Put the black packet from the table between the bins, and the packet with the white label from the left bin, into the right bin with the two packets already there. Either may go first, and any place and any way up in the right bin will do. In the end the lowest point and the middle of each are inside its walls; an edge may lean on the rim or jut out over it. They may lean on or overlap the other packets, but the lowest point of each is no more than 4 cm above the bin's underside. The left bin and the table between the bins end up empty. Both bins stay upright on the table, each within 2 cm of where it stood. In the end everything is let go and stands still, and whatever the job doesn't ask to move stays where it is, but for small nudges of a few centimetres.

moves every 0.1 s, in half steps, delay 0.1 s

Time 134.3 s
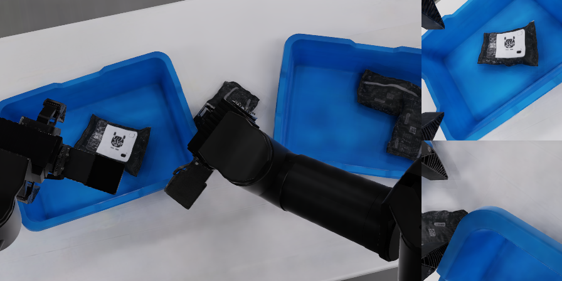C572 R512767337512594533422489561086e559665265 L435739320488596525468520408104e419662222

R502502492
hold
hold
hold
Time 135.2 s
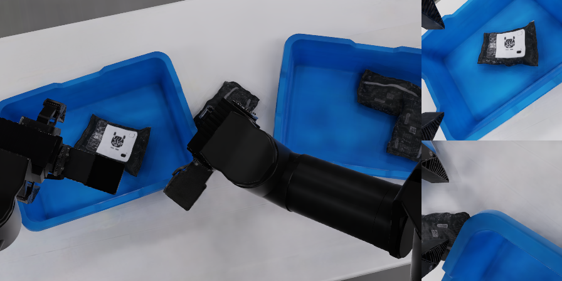C572 R512763336512594533421489560070e563665266 L435739320488596525468520408104e419662222

R486466528515466495460
R484480537522454495461
R478490542524446493471
R485498542524444491486
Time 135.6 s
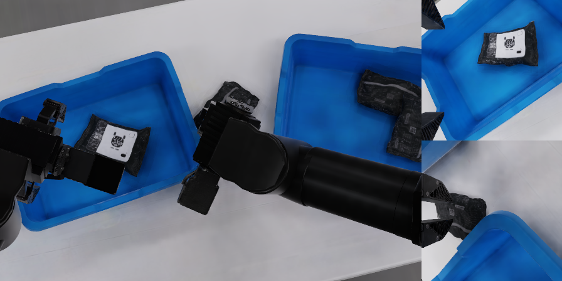C572 R508757343503588547407486533017e568662269 L435739320488596525468520408104e419662222

R482498543526444491500
R484504544526444491500
R480506543525444489500
R483510539525450489500
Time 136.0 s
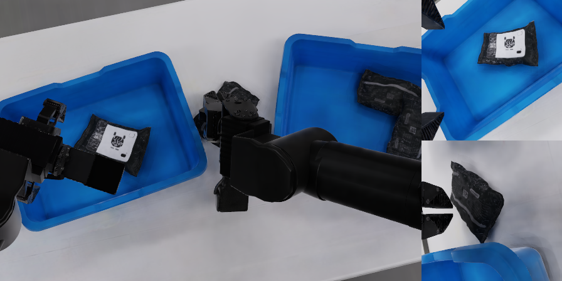C572 R502757352484578561401488489008e570660271 L435739320488596525468520408104e419662222

R480510535522454493500
R491522523514468493500
R499526516510480494500
R499530504505490497500
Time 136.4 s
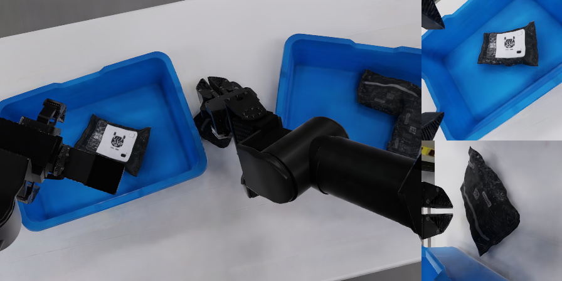C572 R498759358469570564408496460008e565661269 L435739320488596525468520408104e419662222

R506530501
R504522499
R502516498
R502508500
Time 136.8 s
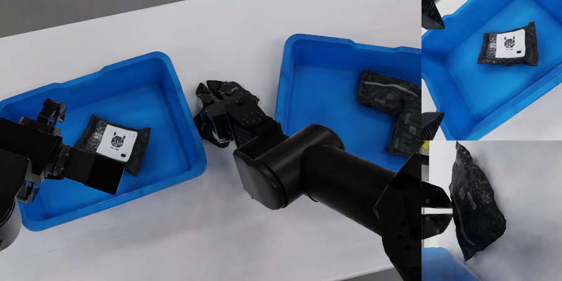C572 R498764358468569564409497458008e559664265 L435739320488596525468520408104e419662222

R502504498
R502504498
hold
hold
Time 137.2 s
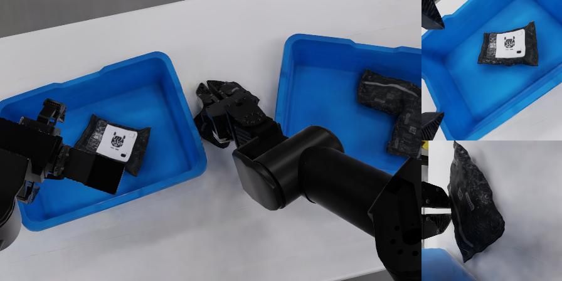C572 R498764359468569565409497458008e558665265 L435739320488596525468520408104e419662222

R501502496
hold
hold
hold
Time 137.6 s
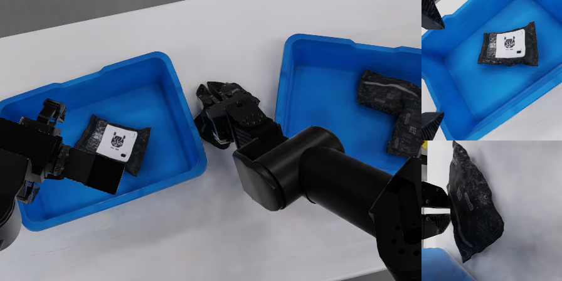C572 R498765358468569564409497458008e559665265 L435739320488596525468520408104e419662222

hold
R503500497498500500500
R506500491497500497500
R514500481491500496500
R517500469487500495500
